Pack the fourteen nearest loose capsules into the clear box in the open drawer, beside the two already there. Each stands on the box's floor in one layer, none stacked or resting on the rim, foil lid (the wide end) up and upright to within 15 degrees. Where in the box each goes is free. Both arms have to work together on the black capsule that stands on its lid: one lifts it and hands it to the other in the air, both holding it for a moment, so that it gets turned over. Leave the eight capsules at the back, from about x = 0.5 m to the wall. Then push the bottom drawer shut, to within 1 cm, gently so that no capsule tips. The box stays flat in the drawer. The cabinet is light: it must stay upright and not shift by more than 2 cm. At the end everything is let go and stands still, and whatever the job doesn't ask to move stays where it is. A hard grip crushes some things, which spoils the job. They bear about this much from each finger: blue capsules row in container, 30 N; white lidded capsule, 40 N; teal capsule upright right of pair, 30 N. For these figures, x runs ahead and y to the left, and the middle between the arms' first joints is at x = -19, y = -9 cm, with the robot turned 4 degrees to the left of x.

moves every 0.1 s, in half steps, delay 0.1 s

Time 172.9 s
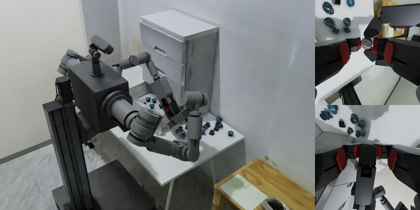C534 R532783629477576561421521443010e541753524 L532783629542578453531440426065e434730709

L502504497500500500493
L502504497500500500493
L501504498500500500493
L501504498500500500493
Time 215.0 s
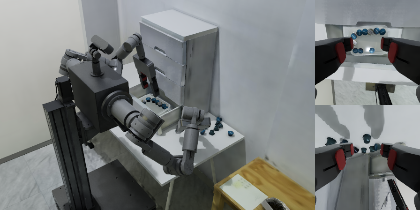C534 R551807636495575566400500493106e533761510 L489774710517597518557505418106e434718715

L484464488494506501500e491460526
L493484495e489470526
L498496499
hold
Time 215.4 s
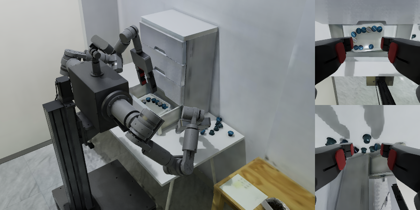C534 R551807636495575566400500493106e533761510 L487767708518597514554502416106e433711719

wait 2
R499506502
R500512503
R501524508
R502534511
R499536512
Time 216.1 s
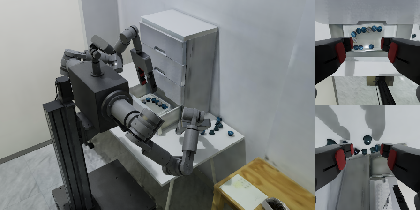C534 R552811637495575566400499493106e531762510 L486767708518597514554502416106e433711719

R499534512
R500526510500500500495
R500520507500500500495
R499512504500500500492
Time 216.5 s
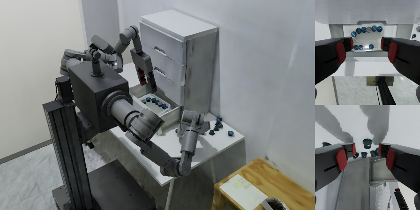C534 R552816639495575566400499493103e529764510 L486767708518597514554502416106e433711719

R499506502500500500492
R500502503500500500492
R500502503500500500492
R500502503500500500492
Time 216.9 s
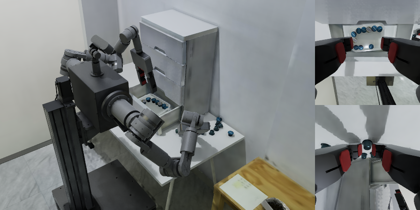C534 R552818639495575566400499493082e529764511 L486767708518597514554502416106e433711719

R499504504500500500492
R500504503500500500492
R500504503500500500492
R499504504500500500492
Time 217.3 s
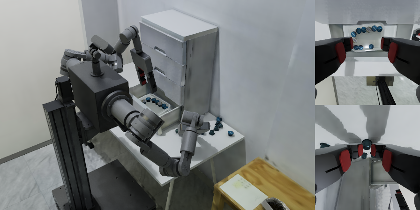C534 R552818640495575566400499494038e529764511 L486767708518597514554502416106e433711719

R499504504500500500492
R499502502500500500492
R499502502500500500492
R500500500500500500495
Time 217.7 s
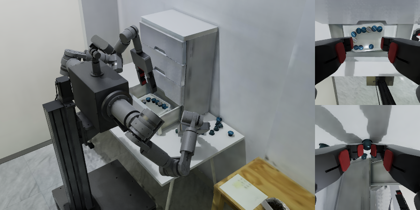C534 R552819640495575566400499494011e529764511 L486767708518597514554502416106e433711719

R500500500500500500496
R501496498
R501488496
R500474490500500500506
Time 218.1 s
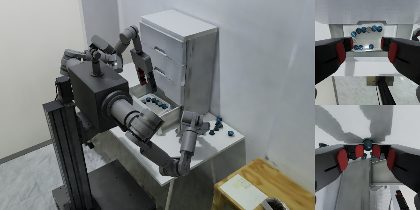C534 R551818640495575566400499493003e529764511 L486767708518597514554502416106e433711719

R500462486
R502458484
R502458484
R501470488
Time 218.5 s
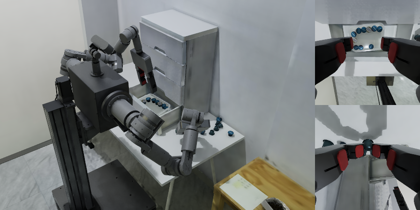C534 R551810637495575566400499493003e531762511 L486767708518597514554502416106e433711719

R503482492
R501492496
hold
hold
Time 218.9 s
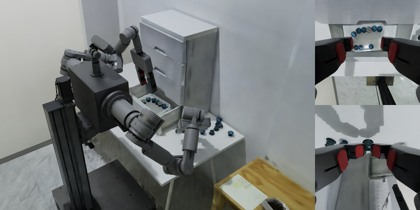C534 R551808636495575566400499493003e533761510 L486767708518597514554502416106e433712719

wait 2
R500492500502504504508 L503500492497500498500
R500486497501506508500 L506500487494500498500
R493476493505520528500 L515504472489502495500e487492522
R488470486508532547500 L523504457483504493500e480496528
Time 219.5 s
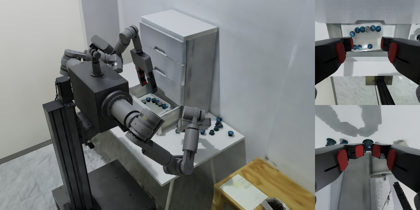C534 R551805636493574567400493498003e532762510 L487767706519598511554499416106e432712719

R484468481510544569500 L532506442477506491500
R481470479511550584500 L540508426472506488500
R477472477507548591500 L544510421470506486500
R477472477504546594500 L545510419469508485500
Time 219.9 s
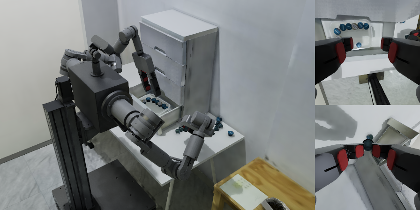C534 R548798631480560578427438529003e527766505 L496769691528596490549477416106e429717722

R476470478500542596500 L545510419469508485500e482552502
R476470478498538596500 L543508418469506485500
R476468478495532597500 L541504419469506485500
R477470477493528600500 L541500419469508485500
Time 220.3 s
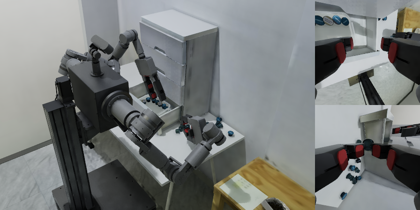C534 R544793627469544584486410542003e524768502 L504771676536589470542456420106e426727722

R477470477487522601500 L539492417469508485500
R479468478487518601500 L537486416468506487500
R479468478483512600500 L535482417469506488500
R479468478480508601500 L535480417470506486500
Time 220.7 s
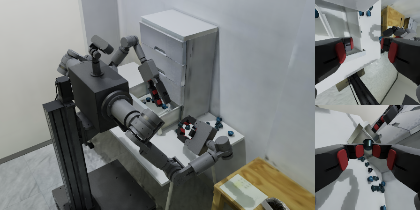C534 R538787622455522587563438547003e525768502 L513768657543574448532434432106e422739718

R478470487481502592500 L534488424475506487500
R475474497481500582500 L531496432478506489500e484534484
R471482516487498557500 L525502447485504494500e487522494
R468490531492498531500 L520506458491502496500
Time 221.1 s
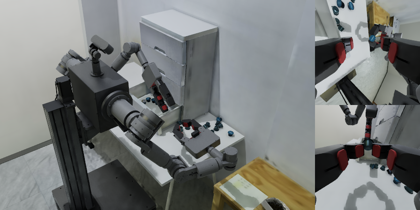C534 R534782620449506586585485551003e527767504 L519766644546561436524422442106e420746713

R475496531498498513500e493506507 L515508476
R483500524e494502501 L508508489
R492500511 L503504495
Le496496512
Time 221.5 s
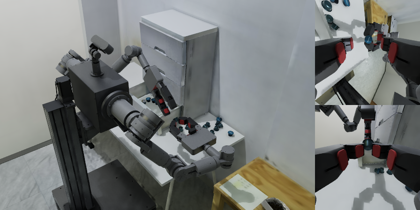C534 R529781626447502585585495553003e526767507 L521768640546559434523420444106e420748712

Le496494512
hold
hold
hold
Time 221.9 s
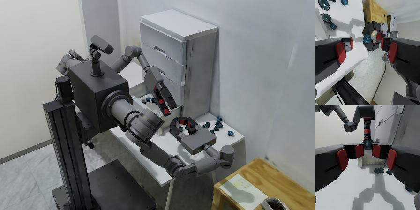C534 R529781626448502585585495552003e526768506 L521768638546559433522420444106e420748712

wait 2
R500500500500500500505 L503504495
L509508491
L518516481
L526524474
L528526468e507496497
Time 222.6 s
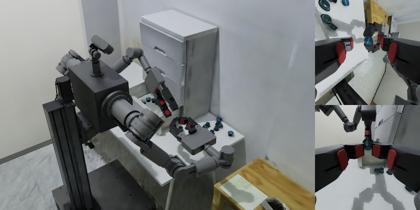C534 R529781626448502585585495552003e526768506 L525771636546559434523420444106e420748711

L527528465e504494501
L522526469
L518520478
L510514485500500500495
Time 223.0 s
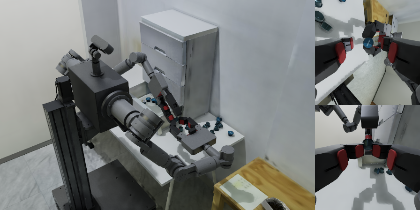C534 R529781626448502585585495552003e526768506 L530776631546560434523420444106e421748710

L507508490500500500495e499492512
L503504495500500500489e499488519
L502502497500500500489
L501502498500500500489
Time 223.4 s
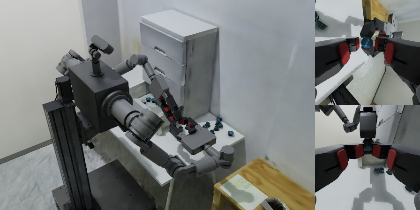C534 R529781626448502585585495552003e526768506 L530777628546559434522420444091e422747711

L501502498500500500489
L501502498500500500489
L502502497500500500489e500490514
L503504495500500500489e498490516
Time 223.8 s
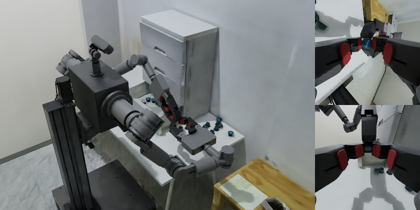C534 R529780626447502585585494553003e526768507 L531777627546559434522420444031e422747711

L502504497500500500489
L501502498500500500489
R501500498 L501500498500500500493
R503500495500500500540 L500500500500500500495
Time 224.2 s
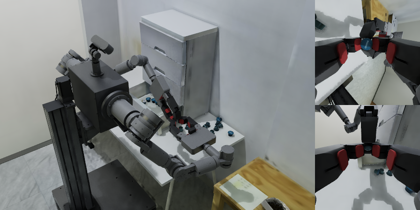C534 R529780626447502585585494553003e526768507 L531778626546559433522420444018e422746713

R506500492500500500540 L500500500500500500495
R506500492500500500540 Le498492513
R506500492500500500540 Le498490513
R506500492500500500540 L494492508
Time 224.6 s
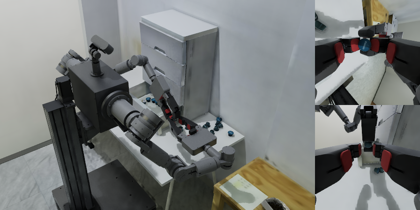C534 R530781625448502585585495552072e526767506 L531778627546559434522420444003e421745714

R506500492500500500524 L490486515500500500505
R519500479504504488509 L477474535
R535502468509508477500 L466460552
R545510478519514449500 L455462571509502504500
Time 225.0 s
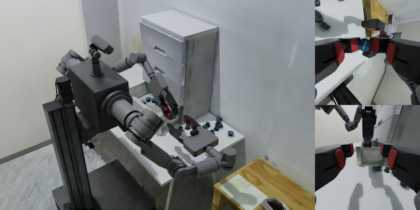C534 R534781622450504586586489551106e526767504 L528774632546559434522420444003e420743717

R549518493525520427500 L448472583519504508500
R551522504527520411500 L445488601530506514500
R551524511525520403500 L443502612537508517500
R551524514519518398500 L443510614542508517500
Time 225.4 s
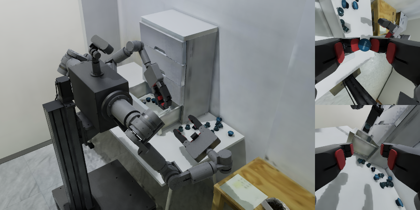C534 R545785621468513594563429531106e516772496 L516770654538575445526435429003e421728727

R550526513514518397500 L442516613541508519500
R548524515507514397500 L442528613539508518500
R548524515503512396500 L443536612538508515500e511466498
R550522516495510396500 L444544610536508515500e509488494
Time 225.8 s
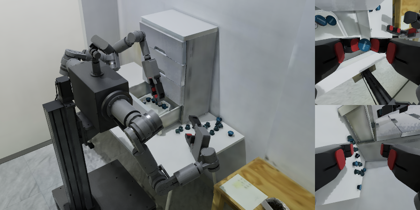C534 R556790624492522597497402521106e501776494 L503776678524592468528462412003e423714730

R550524516491508395500 L444552610534506514500
R548524515483506397500 L445552605534506514500
R551526514477506398500 L446552607534506514500
R550522516471502399500e449502503 L449556599531506515500e501520496
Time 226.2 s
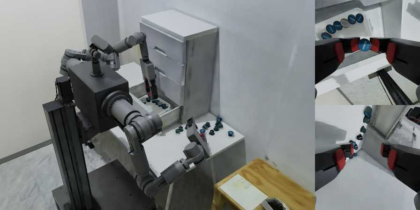C534 R566795627516530594432434533106e488778495 L492786699513599490526487404003e424714729

R548524515466500402500e453500508 L455560591527506514500e503536490
R538530522469500419500 L469564564519504511500
R526532533474500437500 L484564540511502505500
R507534542484500464500 L493550520
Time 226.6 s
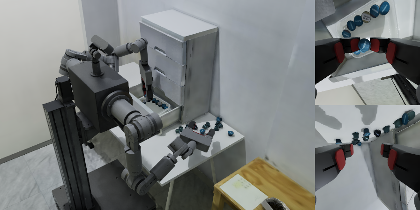C534 R574800631534534588409487540106e480779498 L485797712505600503523502403003e423719729

R492538546493500485500 L499534509e498536489
R492528536 L500516503e503528485
R494516523 L499506502
R496506509e508500496
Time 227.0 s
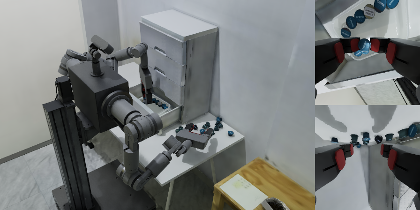C534 R573807639538535586409499541106e475779504 L483804714504600505523503403003e422725727

Re509500491
hold
hold
hold
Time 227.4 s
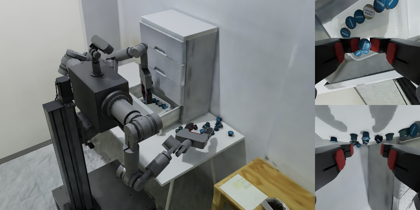C534 R573807640538534586409499540106e476779503 L484803714504600505523503403003e422725727

hold
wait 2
R502506501 L501504498
R504510505 L501510498
R507520507 L504520498
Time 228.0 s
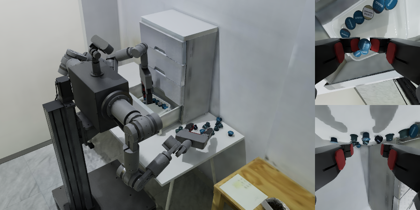C534 R573808640538535586409499541106e476779503 L484804714505600504523503403003e422726727

R509528511 L502528497
R511530513 L502532497e499528487
R511532515e524500497 L501534498e498530486
R510528517e523500499 L502532501
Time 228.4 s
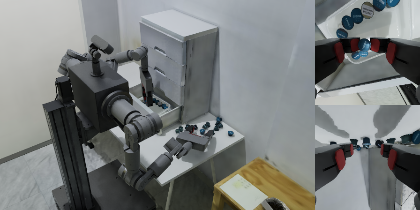C534 R575815642538535586409499540106e479779504 L485810714505600505523504403003e422730726

R508522516 L502526501
R506514512 L502518501
R504510508 L500510500
R502508504500500500495 L509504491500498500500
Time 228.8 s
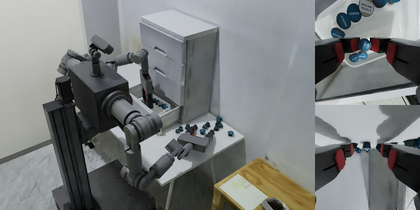C534 R576818645538535586409499541106e481779504 L485814713505600504523503403003e422732724

R500504503500500500495 L516502482
R500502503500500500489 L521500471500496500500e525504469
R500502503500500500489 L527500465500494500500e528504461
R500500503500500500489 L528498464500494500500
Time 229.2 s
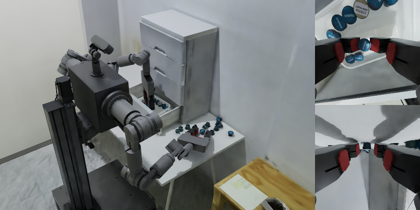C534 R577818645538534586409499541090e482779505 L489814708504600505526504403003e425732721

R499500502498498499489 L526500467500494500500
R502502501498500499489 L519498477
R501504506500500500489 L512500486
R503502507500500500489e510500497 L493500503500498500500
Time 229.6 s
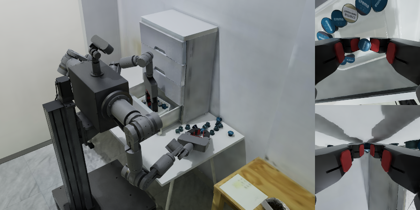C534 R577819646538534586409499541045e482779505 L493815703504600505528503404003e428732716

R504502505500500500489 L478500514
R502502501500500500489 L477498515501498498514
R500500500500500500490 L474502523500498500506
R498496499500500500495 L485500514500498500509
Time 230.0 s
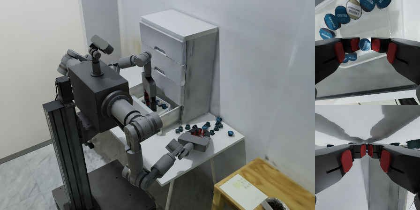C534 R577819646538534586409500541015e483779505 L490814706505600506530504405029e426733718

R500500500500500500493 L500500500500500500500
R500500500500500500496 L500500500
L499498504500500500512
hold
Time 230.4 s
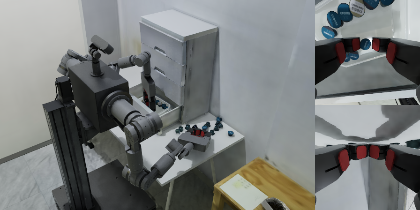C534 R577819646538534586409500540001e483779505 L489813706505600506529504405023e426734718

R500500500500500500505
L500500500500500500508
L500502500500500500511
R498496499 L498502499498500499507
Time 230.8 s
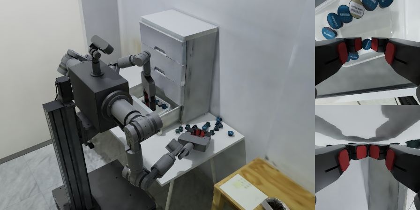C534 R577819646538534586409500540001e483779505 L489813706505600506530504405019e426734718

R497494498 L496502502498498499507
R494480488 L496500502500498500522
R491468479 L497498500500500500514
R490464476 L500498500500500500521
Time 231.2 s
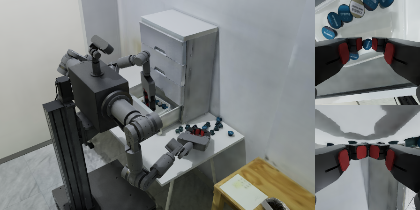C534 R576814645538534586408500540001e482779504 L489813706505600505530503405027e425734719

R490464476 L501498498500500500515
R491476481 L500496497498500499511
R495486487 L500494500498500499523
R497494493 L498482499
